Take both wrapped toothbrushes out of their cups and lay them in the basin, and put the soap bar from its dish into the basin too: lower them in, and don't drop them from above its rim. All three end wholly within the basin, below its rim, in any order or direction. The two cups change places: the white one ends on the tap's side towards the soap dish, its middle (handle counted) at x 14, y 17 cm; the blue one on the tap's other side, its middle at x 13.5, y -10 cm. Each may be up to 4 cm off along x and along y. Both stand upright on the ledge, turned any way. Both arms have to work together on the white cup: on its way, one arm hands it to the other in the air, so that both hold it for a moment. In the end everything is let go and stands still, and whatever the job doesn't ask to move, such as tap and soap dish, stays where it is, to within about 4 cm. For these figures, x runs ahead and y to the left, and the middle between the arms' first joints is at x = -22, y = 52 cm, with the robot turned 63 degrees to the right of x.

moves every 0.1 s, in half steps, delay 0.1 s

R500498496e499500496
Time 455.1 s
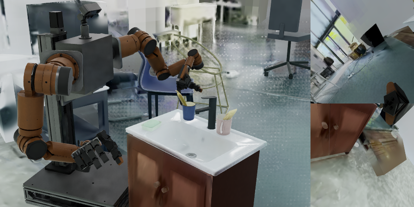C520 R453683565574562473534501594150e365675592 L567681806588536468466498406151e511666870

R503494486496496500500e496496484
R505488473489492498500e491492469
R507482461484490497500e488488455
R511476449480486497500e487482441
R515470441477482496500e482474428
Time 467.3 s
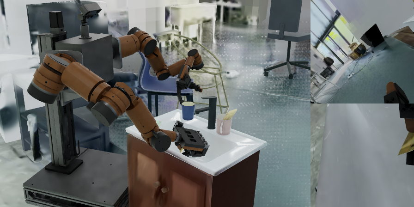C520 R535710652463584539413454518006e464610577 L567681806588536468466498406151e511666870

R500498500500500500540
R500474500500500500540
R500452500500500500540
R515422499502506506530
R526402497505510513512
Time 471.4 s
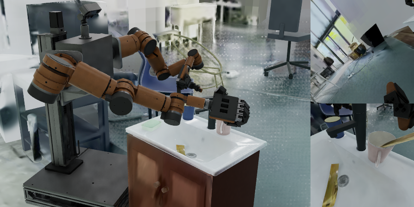C520 R597661656520565574436452560061e462621625 L567681806588536468466498406151e511666870

hold
R500500500499500498460
R502502499499500498460
R503504497500500500488
R506504493500500500489
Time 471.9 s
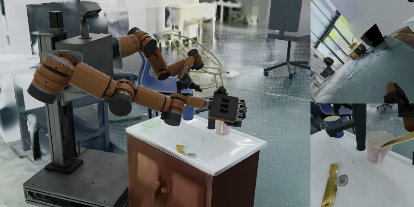C520 R597661656520565574435452560005e462621625 L567681806588536468466498406151e511666870

R505502496
R501500497
R501482497
R503466497
R504438492e523398470
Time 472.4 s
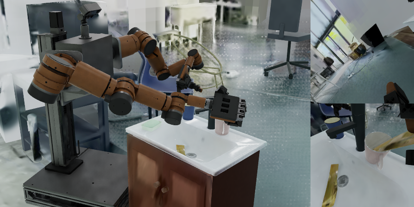C520 R598658656520565574436452559006e463614623 L567681806588536468466498406151e511666870

R505416490e521384469
R507392491
R507386491
R495402493495494504500
R485426495488488509500
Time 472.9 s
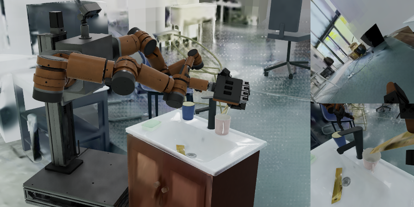C520 R597632652515569571435452560006e465588616 L567681806588536468466498406151e511666870

R469456492478480515500
R455484493469472520500
R462494495473476514500
R471500498482482509500
R473508497481482507500
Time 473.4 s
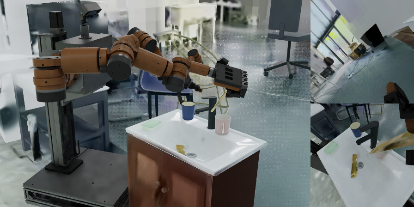C520 R588630650492583555431456557006e463575610 L567681806588536468466498406151e511666870

R473510497481482505500
R471516496479480506500
R467520497476476505500
R460530496473472501500
R453538494470470500500
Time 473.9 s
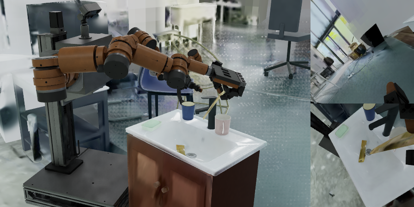C520 R579636648479593531421465550006e462571602 L567681806588536468466498406151e511666870

R450544497467468497500
R450552497466466493500
R448560498466466489500
R447566500466466483500
R448572504465466479500
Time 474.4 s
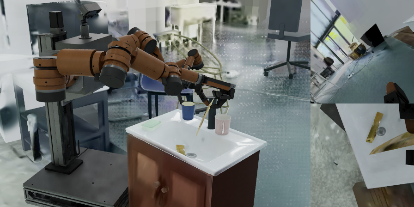C520 R563654646485598487405490529006e462574589 L567681806588536468466498406151e511666870

R451574507466468476500
R454576513469470473500
R455574517473474472500
R457574522471474468500e514538539
R460574525473474467500e517552547
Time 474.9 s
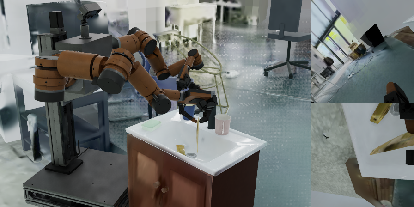C520 R552675647519589458403522503006e465586591 L567681806588536468466498406151e511666870

R460578532473476467500
R460582536475480467500
R462584542478482468500
R465586545480482469500
R475574537488488479500
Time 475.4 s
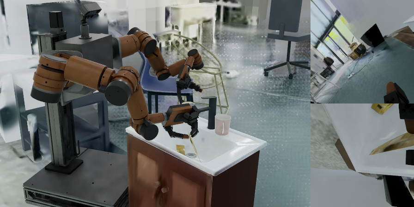C520 R544696653550565443415549481006e467606602 L567681806588536468466498406151e511666870

R484564525497494491500
R492544520500494496500
R495532517
R497514514
R496502512
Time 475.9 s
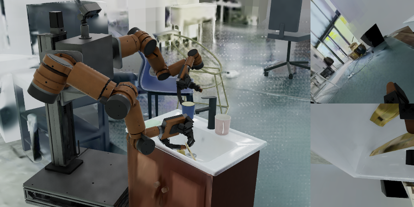C520 R543706655553563443417551479006e465620607 L567681806588536468466498406151e511666870

R496498512
R496498512
R499498513
R499498513
R496498508
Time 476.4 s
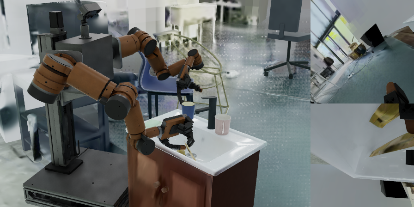C520 R542706656554563444417551478006e465620607 L567681806588536468466498406151e511666870

R498498505
hold
hold
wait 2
R500500500500500500540
R500500500500500500540
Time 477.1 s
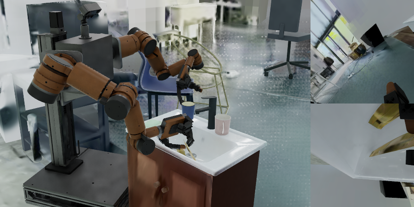C520 R542705656554563444417551478033e466619607 L567681806588536468466498406151e511666870

R500476500500500500540
R500454500500500500540
R495440504503494501530
R488434509507486502512
R467438521512474509500
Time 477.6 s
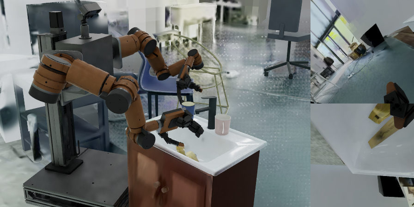C520 R540694658556565449418551475095e467608604 L567681806588536468466498406151e511666870

R446444533514462514500
R440444539509464520500
R433450544505468526500
R428452552504474528500
R425454557500480530500
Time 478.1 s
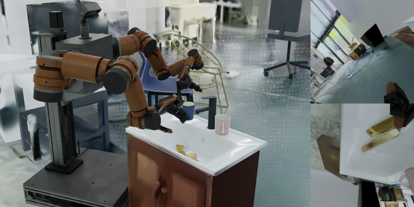C520 R519680672548584475419532451094e465583600 L567681806588536468466498406151e511666870

R417460564498486530500
R416466567496492529500
R411476571496496525500
R413482570499500520500
R422490561502500516500
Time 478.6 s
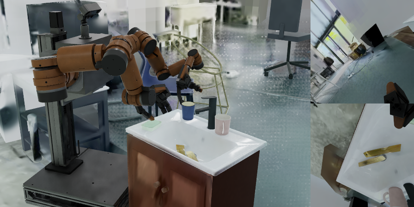C520 R496673690528593475416511447094e460569607 L567681806588536468466498406151e511666870

R438492551501500508500e489484545
R454494536500502504500e487486541
R465494526
R483496513
R496498501
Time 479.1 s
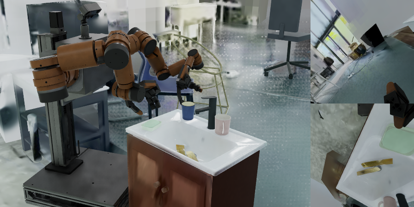C520 R486672697524594475415508448094e459566613 L567681806588536468466498406151e511666870

hold
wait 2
R509510484
R520520467
R527530452500502500500
R532538441
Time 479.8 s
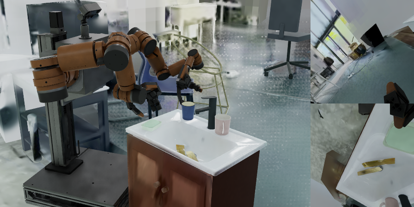C520 R490676691524594475415509448094e460569610 L567681806588536468466498406151e511666870

R523542458
R513542476
R503534490
R499524498
R499518498
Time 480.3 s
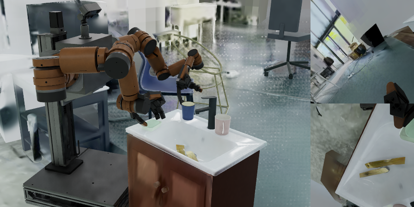C520 R493685685524594475415509448094e463576607 L567681806588536468466498406151e511666870

R499512498
R500506500
hold
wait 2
R497494499501502502500
R497486499
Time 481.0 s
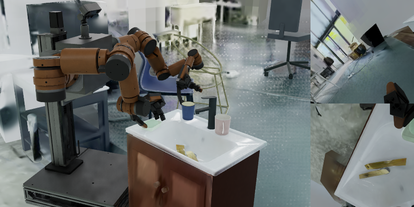C520 R493685685523594475414508449094e463577607 L567681806588536468466498406151e511666870

R502488499
R503496503
R503500503
hold
R501504502
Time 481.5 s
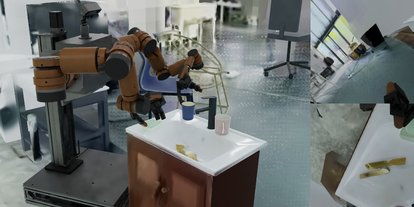C520 R494685685523594475414508449094e463576607 L567681806588536468466498406151e511666870

R500506500
R500504500
R500504500
R500506500
R500506500
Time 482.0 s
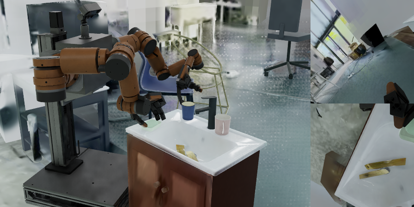C520 R494686685523594475414508449094e463577607 L567681806588536468466498406151e511666870

hold
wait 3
R499502498
R499504498
R500506500499500498500
R500504500
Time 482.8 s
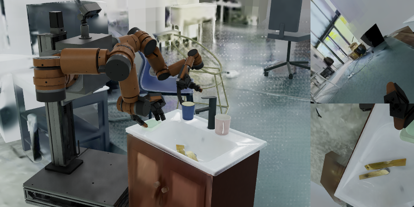C520 R494686685524594476414509449094e464578607 L567681806588536468466498406151e511666870

hold
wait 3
R500504500
R500506500
R499504498
hold
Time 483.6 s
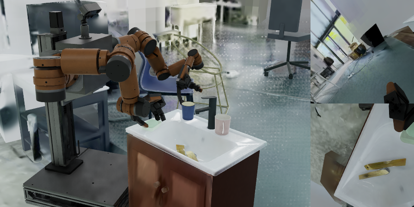C520 R494687685524594476414509449094e464579608 L567681806588536468466498406151e511666870

hold
hold
R503502501500496500473
R504502505502496499473
R503502503
R500500504
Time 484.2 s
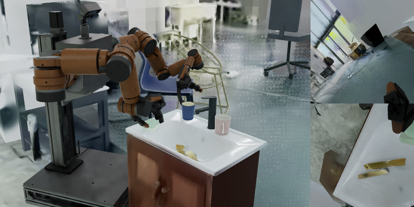C520 R494687686525594476415509448069e464578608 L567681806588536468466498406151e511666870

R501484502
R500470500
R502468499
R500472500
R500476500
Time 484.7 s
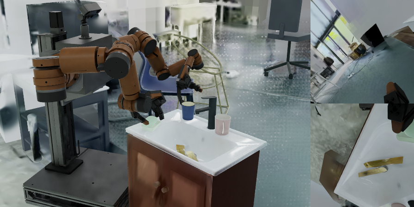C520 R494681686525594476415509448069e462574607 L567681806588536468466498406151e511666870

R502480499
R502490499
hold
hold
hold
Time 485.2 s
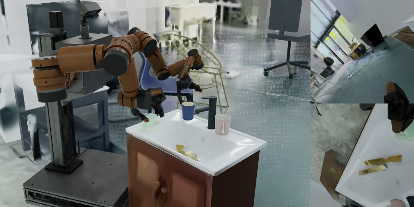C520 R494678686524594476415509448069e460568606 L567681806588536468466498406151e511666870

R505482496496504501500
R512462491492510503500
R535464474485522506500
R557474458480532509500
R565486451483530511500
R568496447484524508500
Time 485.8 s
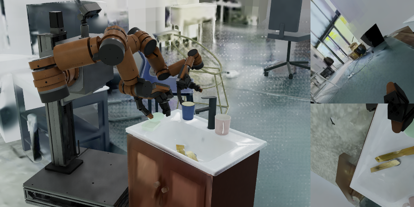C520 R505672677510591459406496467068e456561606 L567681806588536468466498406151e511666870

R574506441486520507500
R574512441489516506500
R573518439492512503500
R570520440494508500500
R569526438497506499500e519538465
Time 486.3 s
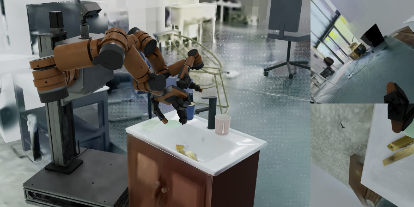C520 R526677659500586450402489481069e459565600 L567681806588536468466498406151e511666870

R565528440499504496500
R568532435499504492500
R565536438501504491500
R562546437501506487500
R559548440503506484500
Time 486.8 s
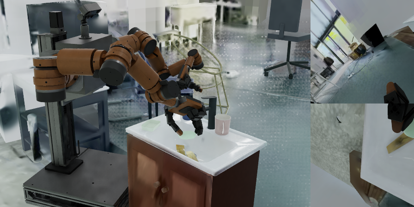C520 R543685644506586450401498485069e463577593 L567681806588536468466498406151e511666870

R548560444503508484500
R545568449501510480500
R523570470502508489500
R504566488
R501548497
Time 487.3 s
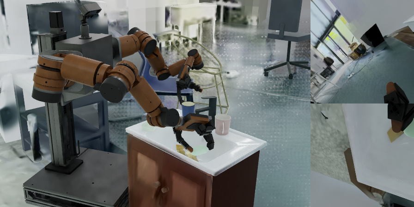C520 R552703634513586451401510491069e467595591 L567681806588536468466498406151e511666870

R500536500
R500518500
R500504500
hold
hold
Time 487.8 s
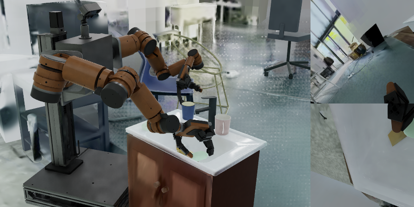C520 R552706634513586451401510491069e467599592 L567681806588536468466498406151e511666870

R500500500499500498540 L495494481501500502460
R500498500499500498540 L491486463500498504460
R498478501500500500512 L488474443499494513493e523486498
R500456500 L486468428498492522495e535478496
R507438502511504500500 L484464427498492529500
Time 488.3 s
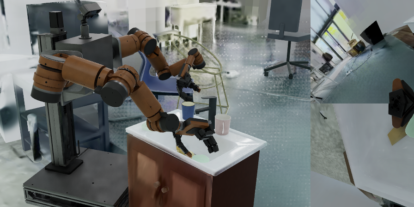C520 R552699634513587452401510491106e467595590 L564676792583548473473493404106e516664865

R512428504519510499500 L485460425497488531500
R525434510532516501500 L485458425497486531500
R532442518548522504500 L483460425496484536500
R540448522550522503500 L483462423497482537500
R542452527553522504500 L481462424499480539500
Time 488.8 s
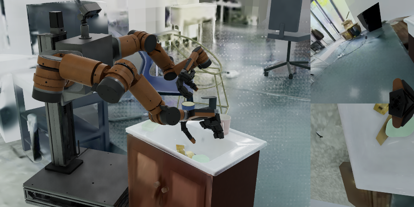C520 R559684639505598483401507510106e466591585 L560667774567572483491486401107e525662854

R541458532551520505500 L479466425501480538500
R543460535551520505500 L480468422501480538500
R545458541551520507500 L480474422501478538500
R544460544550518507500 L478478423503476537500
R543462546548516508500 L477484421507476538500
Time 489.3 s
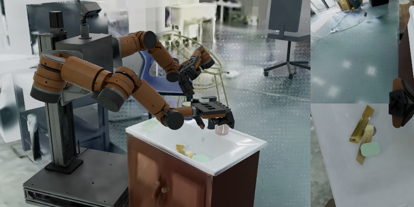C520 R572671651500593538405488529106e467599587 L553659752533594500521492403106e529659836

R539464548546516509500 L477486421509476535500
R536468544539514507500 L477490419511476534500
R530472540532510505500 L479494418512476534500
R524476530518506502500e504504539 L482494428510482528500
R519482523509504501500e503494537 L487494435508486523500
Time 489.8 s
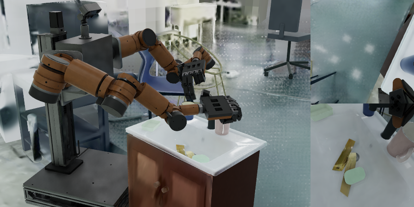C520 R580664660500578563409473533106e468605593 L548658733503599513540511409107e529657823

R509490512 L487494447505490513500
L489492459502496506500
L495496481
L499498496
hold
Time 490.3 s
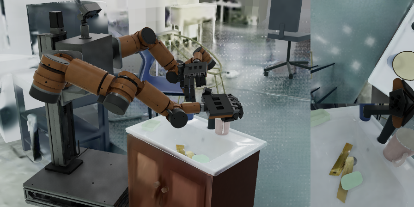C520 R581662662500577564409473533106e468605597 L546657724495599516543516411107e529655816

hold
R496520501494494496500 L503520508503500501500
R495538504486488492500 L506540515
R496542508482486496500 L506548515504500500500
R498538511478486499500 L503548509
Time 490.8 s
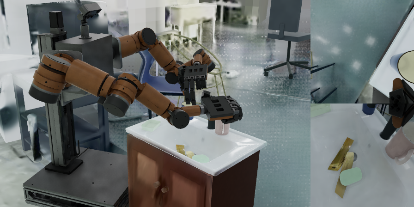C520 R580669663498583556406479527106e468610602 L547665727495598518543518412107e527658818

R503534520487494499500 L503548503
R507534530 L503552501
R505532530 L502540499
R505526526 L500530500
R502518518 L500514500
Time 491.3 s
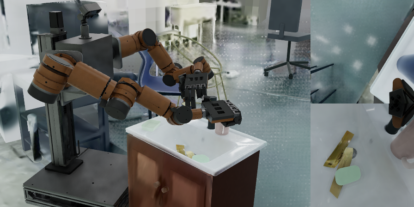C520 R582676669497585553406480527106e467617612 L548675727495598518543518412106e524661820

R502514512
R502508506
R499504503
hold
hold
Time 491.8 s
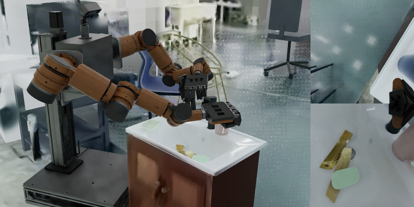C520 R582678670497585552406480527106e464622618 L548675727495598518543519412106e523661820

hold
hold
R501500502501500502460 L499500498500500500460
R503500501499500503460 L499500498500502500460
R502500499497498499486 L501500497500502500485
R503498501500498500494 L500500496500500500491
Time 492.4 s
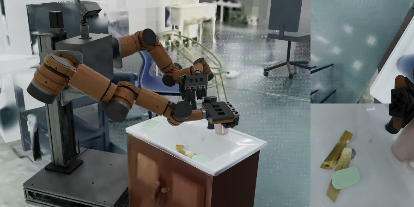C520 R582678670497585552406480526063e464622619 L548675727495598518542519411063e523661819

hold
R503498501 L499498498
R505484485 L499474498
R506468470 L500450500
R496452455501498502500e532408414 L522424501497494497500
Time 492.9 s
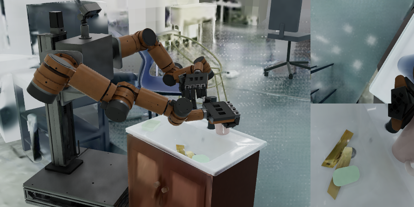C520 R583676667496586550405481526058e464618615 L548670726495598518542519411057e526659818

R484442446507494506500 L539408503496488495500
R457450446504484511500 L565418497494482496500
R432460453503476514500 L588434491492476496500
R420462463500472513500 L596452482492474496500
R406474471499470513500 L600460472493472498500
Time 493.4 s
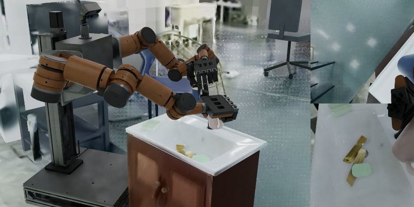C520 R567663657478582552405470507058e467595595 L567651724495599512559512420057e533650814

R400480483500470511500 L597470458494472500500
R398484495499468509500 L595478450494472502500
R400492505498466505500 L586486439495474504500
R403496514496466501500 L581490430495474504500
R407502526497466499500 L565498423498472505500
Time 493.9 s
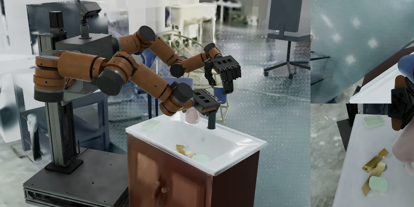C520 R536657661459582541409468473058e464582588 L595646708490599505580511441057e534638801

R406504534499464498500 L558504415498472505500
R413510542500464496500 L540510411500474504500
R416514550500462494500 L526518407502472506500
R424520555500462494500 L508526412504474505500
R427524563502460493500 L495534412506474504500
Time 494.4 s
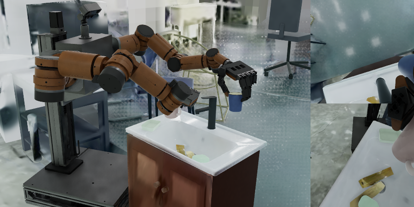C520 R514656675455585528421477444058e465583592 L604651687485599503592515464058e529626786

R436524558502466495500 L478542423507476502500
R445524552500470496500 L467548433507478502500
R456520536497480499500 L463562452507482502500
R465516519496490501500 L453564466505486502500
R482512504497494503500 L470560488504492500500
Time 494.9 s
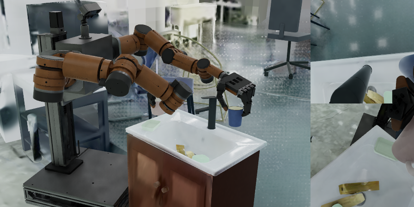C520 R499658689454586521435484425058e467588602 L596668672483598505597518485058e520616774

R498512494495498504500 L478554499
R503514490495500504500 L489540506
R503514490495500504500 L493530505
R503516490495500504500 L496514501
R501514491495500504500 L498504501
